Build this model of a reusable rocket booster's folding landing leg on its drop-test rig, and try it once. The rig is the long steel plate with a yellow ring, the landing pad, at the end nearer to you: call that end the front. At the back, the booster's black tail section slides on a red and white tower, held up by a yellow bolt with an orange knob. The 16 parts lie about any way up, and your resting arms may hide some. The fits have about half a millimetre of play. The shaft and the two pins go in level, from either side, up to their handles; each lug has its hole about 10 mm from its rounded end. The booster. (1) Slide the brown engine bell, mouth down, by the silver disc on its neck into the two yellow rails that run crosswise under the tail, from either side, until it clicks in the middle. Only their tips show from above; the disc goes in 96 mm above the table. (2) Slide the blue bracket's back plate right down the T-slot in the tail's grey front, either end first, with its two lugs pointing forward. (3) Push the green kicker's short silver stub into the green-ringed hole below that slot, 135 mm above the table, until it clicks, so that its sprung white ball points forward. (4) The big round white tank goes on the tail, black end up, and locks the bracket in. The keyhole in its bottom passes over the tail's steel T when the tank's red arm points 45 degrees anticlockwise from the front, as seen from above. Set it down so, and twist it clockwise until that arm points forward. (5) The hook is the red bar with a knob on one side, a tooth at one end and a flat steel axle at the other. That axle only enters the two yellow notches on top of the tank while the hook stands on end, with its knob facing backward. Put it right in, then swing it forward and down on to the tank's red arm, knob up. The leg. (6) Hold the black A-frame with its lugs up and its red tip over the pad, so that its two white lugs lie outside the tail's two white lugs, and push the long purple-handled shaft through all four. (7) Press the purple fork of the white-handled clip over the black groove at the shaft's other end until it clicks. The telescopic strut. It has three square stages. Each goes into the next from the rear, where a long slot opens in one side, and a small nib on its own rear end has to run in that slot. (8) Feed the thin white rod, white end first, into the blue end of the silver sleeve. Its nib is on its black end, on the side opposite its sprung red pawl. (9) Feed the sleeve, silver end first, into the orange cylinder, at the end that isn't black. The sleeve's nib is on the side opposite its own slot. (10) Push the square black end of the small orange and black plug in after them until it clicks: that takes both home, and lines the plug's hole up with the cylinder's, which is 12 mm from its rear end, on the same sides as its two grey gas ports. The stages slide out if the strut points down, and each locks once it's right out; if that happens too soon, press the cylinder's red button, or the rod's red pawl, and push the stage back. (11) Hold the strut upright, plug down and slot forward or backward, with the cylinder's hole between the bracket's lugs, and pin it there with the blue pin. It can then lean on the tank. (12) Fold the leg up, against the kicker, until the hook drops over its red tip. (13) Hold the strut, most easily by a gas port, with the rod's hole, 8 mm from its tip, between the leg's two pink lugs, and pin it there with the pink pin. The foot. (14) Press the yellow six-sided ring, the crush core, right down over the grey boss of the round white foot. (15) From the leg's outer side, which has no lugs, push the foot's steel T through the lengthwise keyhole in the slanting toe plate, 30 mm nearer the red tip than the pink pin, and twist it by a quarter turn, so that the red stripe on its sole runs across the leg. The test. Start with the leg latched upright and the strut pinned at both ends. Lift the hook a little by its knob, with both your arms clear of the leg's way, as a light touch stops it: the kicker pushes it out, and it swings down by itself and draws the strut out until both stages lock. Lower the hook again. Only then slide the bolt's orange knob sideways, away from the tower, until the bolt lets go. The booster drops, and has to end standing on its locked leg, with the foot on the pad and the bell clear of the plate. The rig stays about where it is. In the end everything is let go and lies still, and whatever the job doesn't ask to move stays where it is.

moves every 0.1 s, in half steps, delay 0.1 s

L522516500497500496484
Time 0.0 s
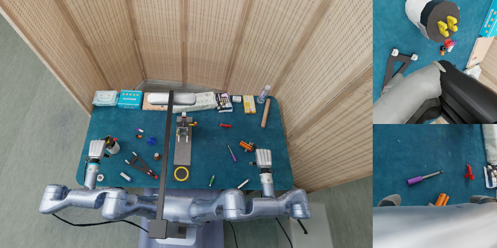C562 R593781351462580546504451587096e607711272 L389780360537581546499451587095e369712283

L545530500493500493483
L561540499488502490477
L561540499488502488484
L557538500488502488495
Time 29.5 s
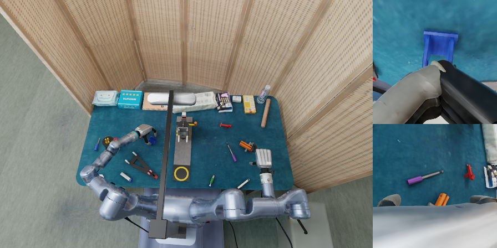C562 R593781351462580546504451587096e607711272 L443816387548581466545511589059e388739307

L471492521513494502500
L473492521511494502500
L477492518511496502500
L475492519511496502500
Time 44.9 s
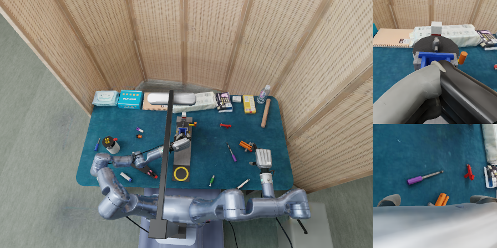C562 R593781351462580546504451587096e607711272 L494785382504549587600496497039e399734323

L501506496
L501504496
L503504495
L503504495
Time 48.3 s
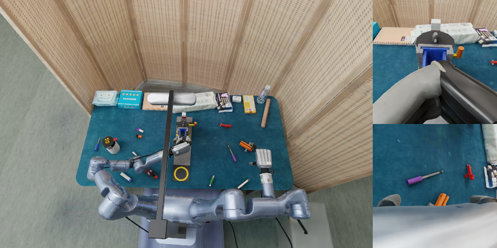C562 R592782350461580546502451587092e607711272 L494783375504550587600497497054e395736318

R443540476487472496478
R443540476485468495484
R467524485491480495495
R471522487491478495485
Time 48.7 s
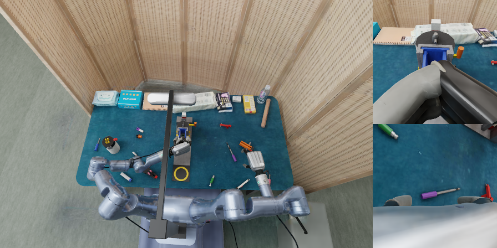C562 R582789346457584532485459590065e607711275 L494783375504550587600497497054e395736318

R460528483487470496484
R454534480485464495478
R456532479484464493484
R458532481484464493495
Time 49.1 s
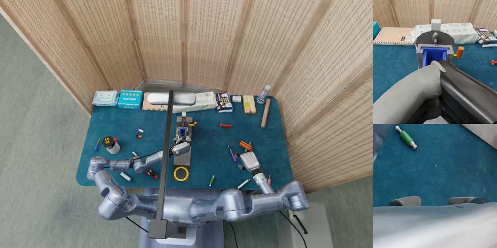C562 R574795342454588514466468588036e607710281 L494783375504550587600497497054e395736318

R458530483484466493500
R460530483486466492500
R460530481485464495500
R458532481485464495500
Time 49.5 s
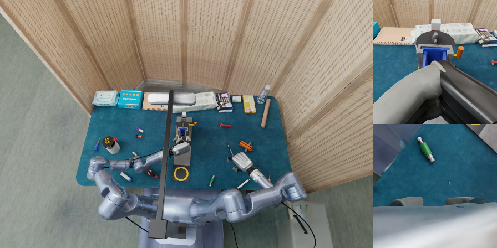C562 R565801338457590493444479580032e605709289 L494783375504550587600497497054e395736318

R456532481486464492500
R456534479484464493500
R456534479485464495500
R454534480487466494500
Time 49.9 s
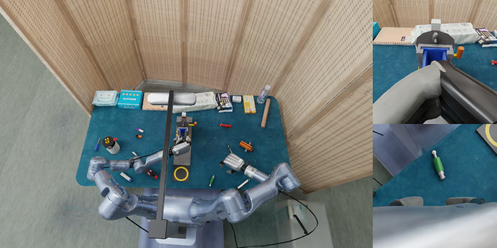C562 R556807334464589473425489565032e601709299 L494783375504550587600497497054e395736318

R456532481489470494500
R467524484491478495500
R474520488493484497500
R478518490495488497500
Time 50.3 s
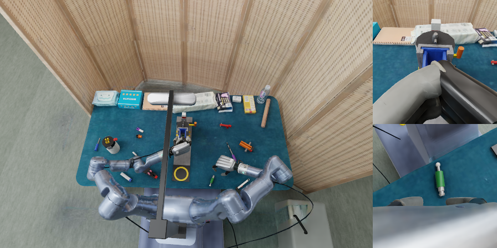C562 R547813330474588460413497549032e596712307 L494783375504550587600497497054e395736318

R480516491496490499500
R484512491496492499500
R489510494498494498500
R489508494498494498500
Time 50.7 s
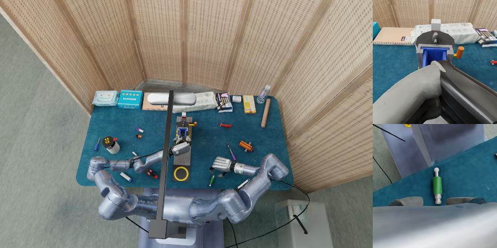C562 R544816329477587457411499545032e594713310 L494783375504550587600497497054e395736318

R488510492498494498500
R489510494498494498500
R491508495
R496504499
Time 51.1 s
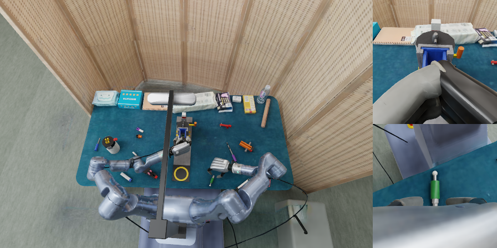C562 R542817328479587455409500542032e593714311 L494783375504550587600497497054e395736318

hold
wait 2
R494516489500498500500
R491530481
R495526485
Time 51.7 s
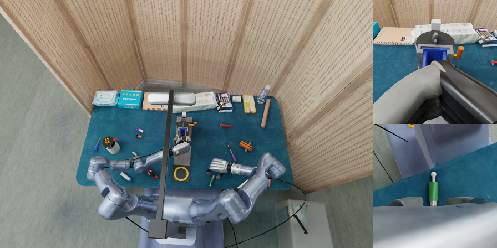C562 R541819327480587454408500540032e592716312 L494783375504550587600497497054e395736318

R498520488498498500500
R496520489
R496520487
R498516488
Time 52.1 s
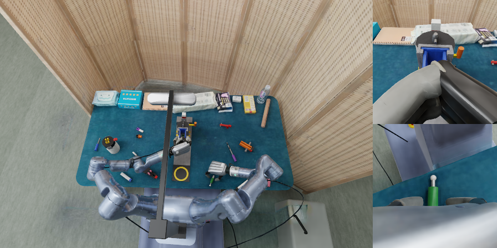C562 R539824324480586453408500539032e591721311 L494783375504550587600497497054e395736318

R501512492
R499512492
R499514492
R499512492
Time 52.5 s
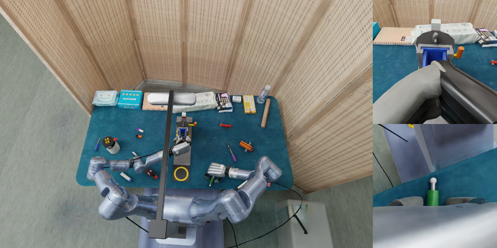C562 R539826323480586453408500539032e591723310 L494783375504550587600497497054e395736318

R501508496
R504508499
R504504499500500500469
R502502498500500500469
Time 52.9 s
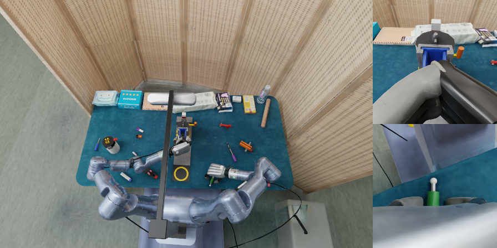C562 R539828322480586454408500539024e591725310 L494783375504550587600497497054e395736318

R500500498500500500489
R500500500500500500489
R500500500500500500489
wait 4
L501488482501506506500
L501478461500512514500
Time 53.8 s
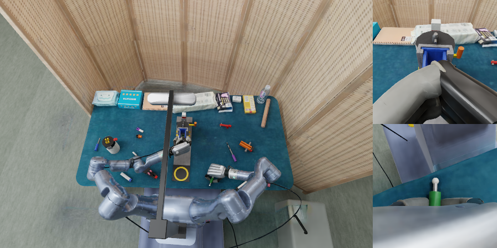C562 R539828322480586453408500539015e591725310 L493782375504549587600498496054e394735318

L508472452500520520500
L514474451500524524500
L516472454503526526496
L516474454501526526500
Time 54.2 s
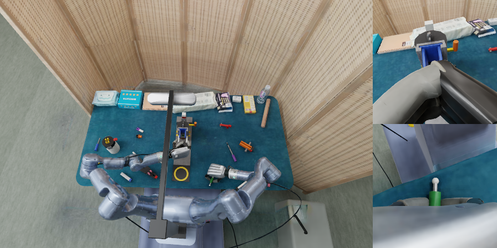C562 R539828322480586453408500539015e591725310 L494777365508550586597516481054e390724320

L515474459503526526500
L517474456503528526500
L515476459503526528494
L515478459503526528494
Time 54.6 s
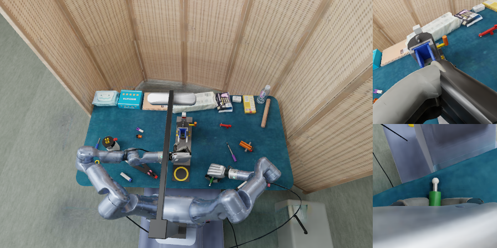C562 R539828322480586453408500539015e591725310 L496773358513551585589532467054e390712324

L515480459503526528493
L513484459503526528495
L514480463505526528494
L512480465503526528495e530456511
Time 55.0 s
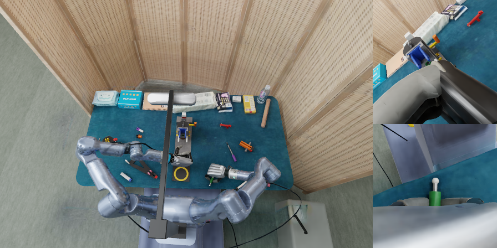C562 R539828322480586453408500539015e591724310 L498770350517553583573549453045e397697329

R500472500 L512480465503526528493
R500442500498500500490 L511480470505526528500
R485432517492502501490 L510484476504522524500
R473438529486504502490 L509486482503518520500
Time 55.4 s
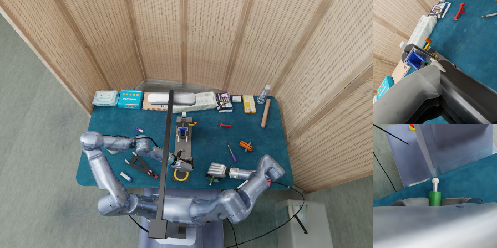C562 R538821322480585452408501539015e592718311 L500767343521556580553563442036e404688331

R469442532486504502490 L507488484503516518500
R467446534486502502490 L509488484503516518500
R464450537482502503490 L507490484503516518500
R460452539482504503490 L508490486503518518500
